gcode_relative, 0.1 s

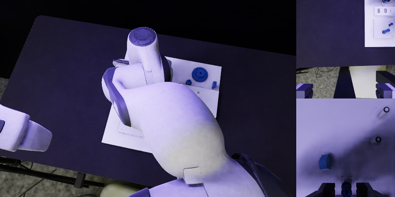R 634 40 39, 0 0 -100, 2 -100 0, 26. L 326 253 314, -1 -1 -100, 1 -100 1, 78. Camera 305 -50 807, 33 7 -94, 22 -98 0

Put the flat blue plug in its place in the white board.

T1 G91 G1 X2.0 Y1.7 Z10.8 A0.0 B-0.1 C0.4 S28.4
T2 G91 G1 X0.0 Y0.0 Z0.0 A0.0 B0.0 C0.0 S78.0
